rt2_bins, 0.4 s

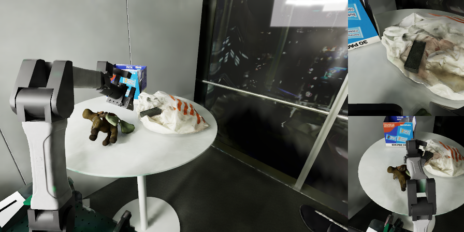R 493 166 114, 84 -1 -54, -5 -100 -7, 74. Camera -115 -342 443, 83 35 -43, 40 -91 4

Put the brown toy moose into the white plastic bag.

0 81 128 128 136 129 156 1
